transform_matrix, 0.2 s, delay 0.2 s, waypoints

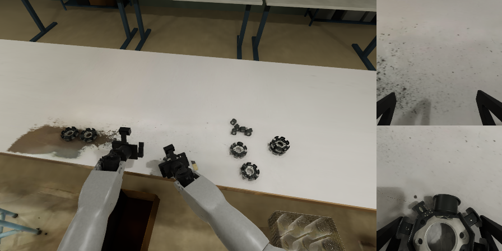R 558 149 28, 68 37 -63, 48 -88 0, 84. L 612 322 90, 79 -8 -61, -10 -99 1, 89. Base. Head 0 53. Camera 158 58 836, 60 1 -80, 1 -100 -1
right matrix: 0.559 0.475 0.679 0.558 0.300 -0.880 0.368 0.149 0.773 -0.002 -0.635 0.028; gripper: 0.084
left matrix: 0.610 -0.100 0.786 0.612 -0.055 -0.995 -0.084 0.322 0.790 0.008 -0.613 0.090; gripper: 0.089
base: 0.000 0.000 0.000
head: 0.000 0.917

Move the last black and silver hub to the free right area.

right matrix: 0.553 0.462 0.693 0.559 0.285 -0.887 0.364 0.109 0.783 -0.003 -0.622 0.068; gripper: 0.067
left matrix: 0.608 -0.102 0.788 0.611 -0.059 -0.995 -0.084 0.321 0.792 0.004 -0.611 0.091; gripper: 0.090
head: 0.000 0.923
